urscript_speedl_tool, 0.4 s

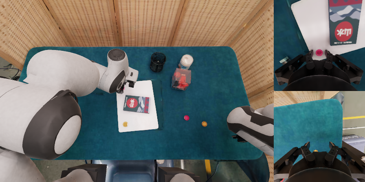R 477 759 110, 0 100 -1, -12 -1 -99, 74. L -80 837 361, -1 100 0, -22 0 -98, 47. Camera 860, 0 93 37, 100 0 0

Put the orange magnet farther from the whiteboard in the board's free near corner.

speedl(in_tool([-0.124, -0.033, 0.066, 0.00, 0.00, 0.00]), a=5) # right
rq_move(32) # right
speedl(in_tool([-0.007, 0.005, -0.041, 0.00, 0.00, 0.00]), a=5) # left
rq_move(108) # left
